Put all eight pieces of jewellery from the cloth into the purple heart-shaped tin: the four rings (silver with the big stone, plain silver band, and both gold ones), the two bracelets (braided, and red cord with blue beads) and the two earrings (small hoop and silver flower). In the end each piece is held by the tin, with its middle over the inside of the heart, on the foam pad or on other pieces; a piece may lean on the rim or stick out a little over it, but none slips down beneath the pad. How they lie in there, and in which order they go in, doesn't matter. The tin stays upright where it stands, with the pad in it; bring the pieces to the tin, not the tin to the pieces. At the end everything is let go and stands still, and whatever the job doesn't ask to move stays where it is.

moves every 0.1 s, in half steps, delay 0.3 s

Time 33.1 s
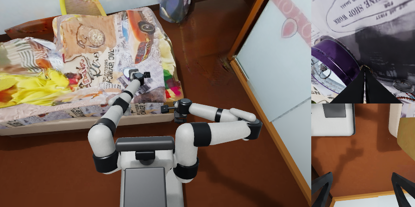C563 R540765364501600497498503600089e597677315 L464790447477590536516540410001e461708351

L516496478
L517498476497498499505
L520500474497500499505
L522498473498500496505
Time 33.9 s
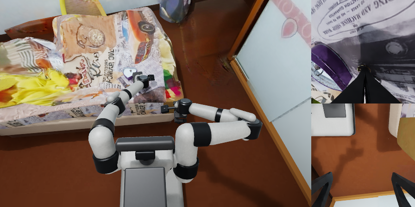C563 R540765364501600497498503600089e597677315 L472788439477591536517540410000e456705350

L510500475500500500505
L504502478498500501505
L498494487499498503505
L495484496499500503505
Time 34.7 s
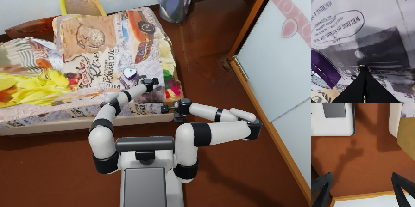C563 R540765364501600497498503600089e597677315 L479787432481592534513537408000e450705349

L486486507489532497519
L488488506489532497500
L486488507489532497500
L483486511487530497500
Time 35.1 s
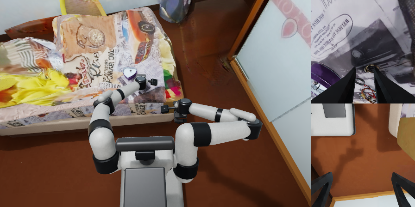C563 R540765364501600497498503600089e597677315 L479786432494596527492527404030e444701348

L480486513487530497500
L482484514489530497500e497498504
L488486513490532494500e507500505
L493492508490532494500
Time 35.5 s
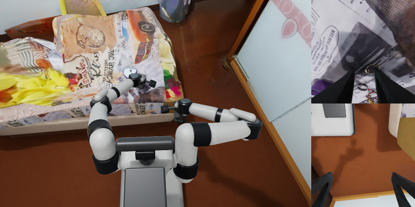C563 R540765364501600497498503600089e597677315 L478786431504599517470517406030e442699348

L492502502487532496500
L502498504487532496500
L511498499492520497500
L515506494497508499500
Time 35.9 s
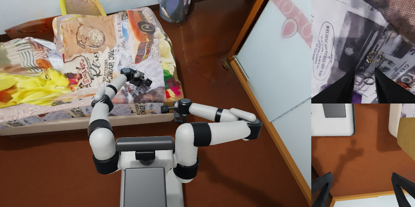C563 R540765364501600497498503600089e597677315 L475785433512599506449511415030e445699350

L505504497
L496494505
L496488509
L493486513
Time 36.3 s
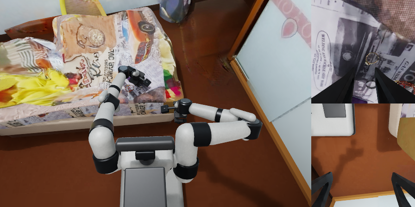C563 R540765364501600497498503600089e597677315 L478786432514599501442509419030e450701352

L493488513
L495492507
L497496504
L499498503
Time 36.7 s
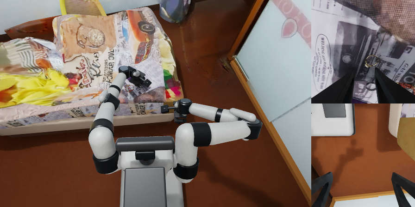C563 R540765364501600497498503600089e597677315 L478785433513599501441509419030e450701352

hold
hold
hold
hold
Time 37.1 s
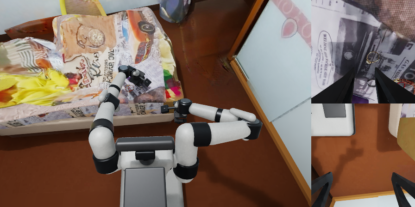C563 R540765364501600497498503600089e597677315 L477784433513599502441509420030e450700352

L504500494503514501500
L506502486504528500500
L506504481505536502500
L504502482505536502500
L507508478505536502500
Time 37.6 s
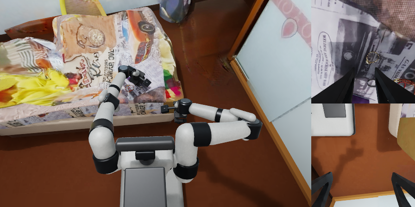C563 R540765364501600497498503600089e597677315 L478784432513599502435510425030e450701352

L505508479505534502500
L502506486504520503500
L501510493500508500500
L502512499
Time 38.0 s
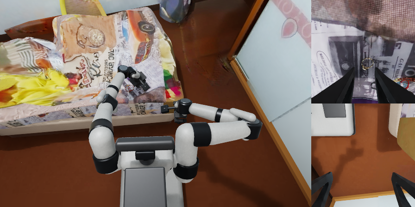C563 R540765364501600497498503600089e597677315 L479784429513599504418513444030e448702351

L504512498
L513514491
L512512492
L504512495
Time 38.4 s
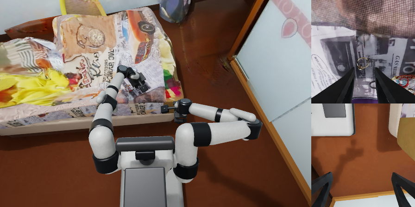C563 R540765364501600497498503600089e597677315 L478786429511599504416512446030e448703351

L505512497
L508510494
L509508491
L507506492
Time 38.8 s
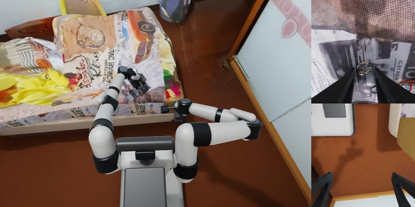C563 R540765364501600497498503600089e597677315 L478787429512599505416512447030e448704351

L505506493
L506506495
L504506495
L505508493
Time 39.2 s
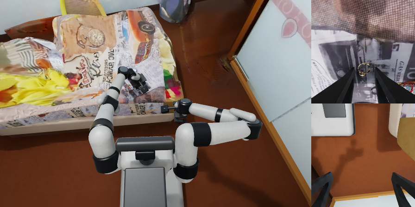C563 R540765364501600497498503600089e597677315 L479787429512599504416512447030e449704351

L504508494
L504506494
L504506495
L503506496
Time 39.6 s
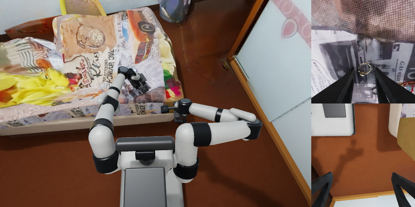C563 R540765364501600497498503600089e597677315 L479787429512599504416513447031e449705351

L504506494
L504506494
L504506494
L502506495
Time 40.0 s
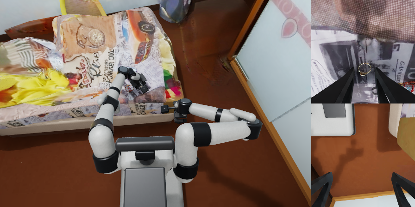C563 R540765364501600497498503600089e597677315 L479787429512599504416513447031e449705351

L502506495
L502506495
L503506496
L502498495
L502492490
L499494494
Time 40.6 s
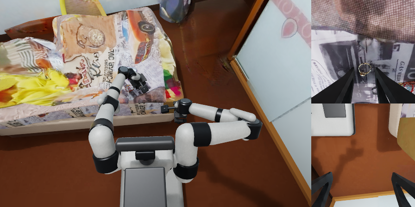C563 R540765364501600497498503600089e597677315 L479787429512599504416513447031e449704351

L491498505
L492502506
L491504505
L493504504
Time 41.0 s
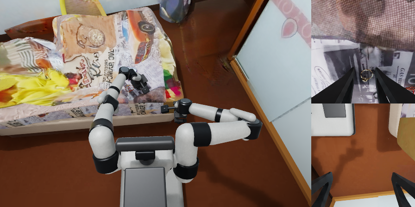C563 R540765364501600497498503600089e597677315 L481787427513599503416513447031e449703351

L492504502
L491504500501498502484
L492504502501498502484
L496502505503496501491
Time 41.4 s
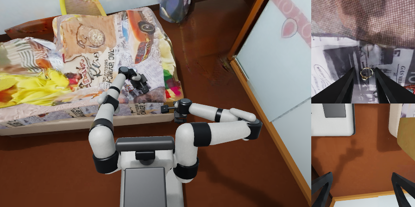C563 R540765364501600497498503600089e597677315 L481787428513599503416513448031e449704351

L500500500500500500500
L500500500500500500500
hold
hold
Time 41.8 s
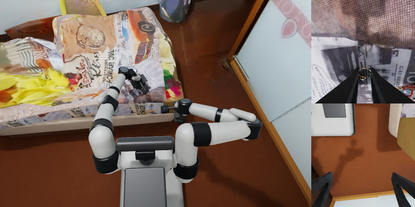C563 R540765364501600497498503600089e597677315 L480787427513599503416512448017e449703351

hold
hold
L498492501
L498482501
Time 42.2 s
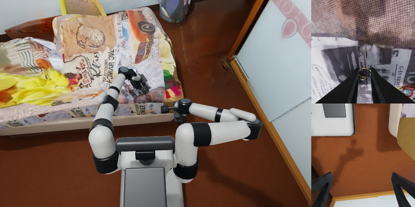C563 R540765364501600497498503600089e597677315 L480787427513599503416513448017e449703351

L496466502
L493452508
L485440514
L486434516
L487456514
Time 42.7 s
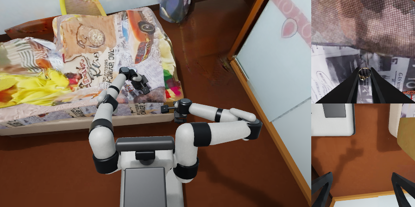C563 R540765364501600497498503600089e597677315 L482785425514599500416513448017e447700351

L486478512
L488488508
L492490506
L492490506
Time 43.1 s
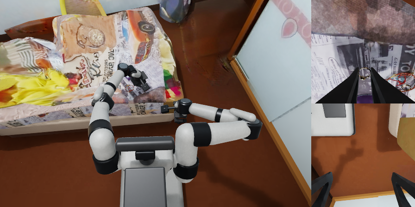C563 R540765364501600497498503600089e597677315 L482778426514599502416513448017e444696350

L492490506
L493494504
L496494505
L500494504
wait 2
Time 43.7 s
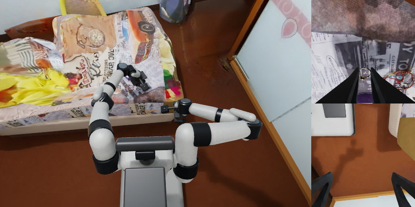C563 R540765364501600497498503600089e597677315 L480777427513599502416512447017e444696350

hold
L494492514505486497500
L485486528512472496500
L478484536515468494500
L471488535515466494500
L473494534514466493500
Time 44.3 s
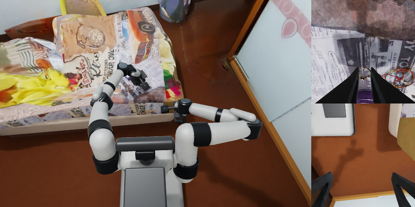C563 R540765364501600497498503600089e597677315 L480776429514599507421515440017e442696350

L474496533514468493500
L474498533514466493500
L475502531512466494500
L477506530512468494500
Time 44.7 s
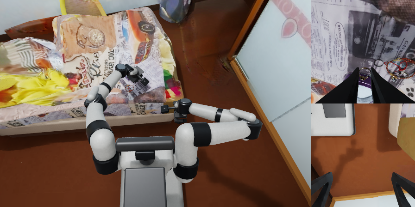C563 R540765364501600497498503600089e597677315 L474773438514597522439525425017e436695348

L477508530512468494500
L477508530514468493500e494526496
L479510529514468493500e498528496
L479512529514468493500
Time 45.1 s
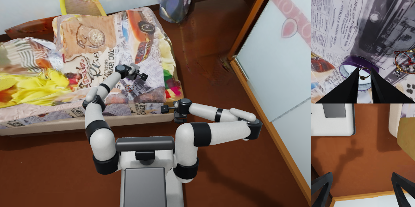C563 R540765364501600497498503600089e597677315 L468772445510594534459535416017e435696347

L477512530514466493500
L482514531514468493500
L482518531512468494500
L481524528511472495500
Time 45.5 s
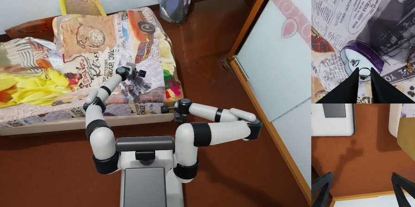C563 R540765364501600497498503600089e597677315 L463773451505589545481545413017e436700347

L486528525509480495500
L491524518507486496500
L500526509503494496500
L505526506
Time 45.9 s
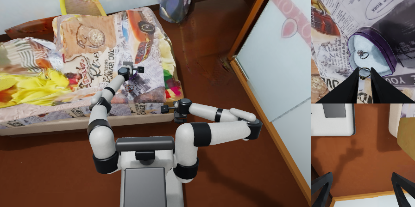C563 R540765364501600497498503600089e597677315 L457776458497585553501553415017e442703349

L505524504
L507522501
L509520500
L506518499
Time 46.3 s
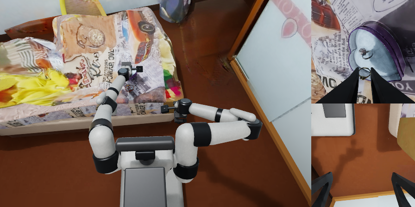C563 R540765364501600497498503600089e597677315 L455779460496584554504554416017e447705350

L504520498
L503520496
L506522495
L508516498
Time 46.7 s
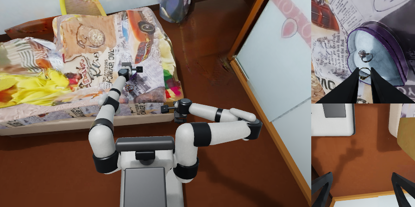C563 R540765364501600497498503600089e597677315 L455781461496584555504555416017e450707351

L508510498499502498508
L513504498499502498508
L511502499500502500505
L509502500
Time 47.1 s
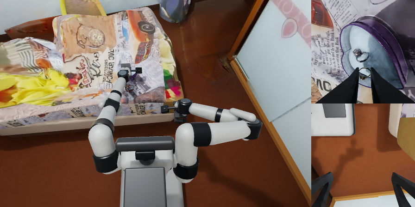C563 R540765364501600497498503600089e597677315 L453784460496584554504554416019e450710350

L511502499
L506502499
hold
hold
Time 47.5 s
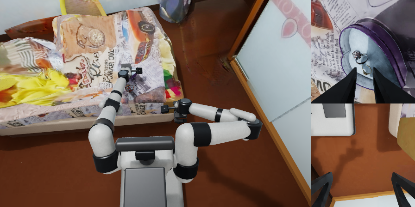C563 R540765364501600497498503600089e597677315 L455784460496584554503554416024e451710350

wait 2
L499486503
L499472507
L496454513
L485446514
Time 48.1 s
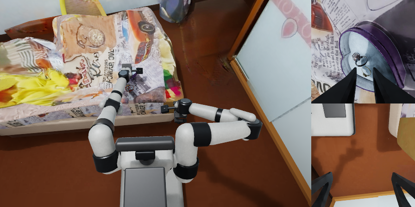C563 R540765364501600497498503600089e597677315 L456785460498585553503553415024e451709350

L486456485491504505495
L484464459483510506495
L474470450477514507500e428466483
L466472450475516508500e430478482
